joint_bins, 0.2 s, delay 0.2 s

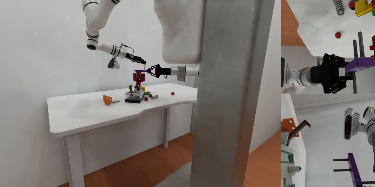R joints 7 99 -155 -60 25 -59 -78, 304 -38 188, 62 78 2, 7 -9 99, 17. L joints -49 -90 -45 -43 -151 75 109, 320 -4 242, -15 -93 -34, 99 -13 -8, 11. Camera -428 576 273, 78 -58 -24, -60 -80 0

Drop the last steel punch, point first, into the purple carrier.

128 128 128 128 128 128 128 9 128 127 128 131 128 129 129 0
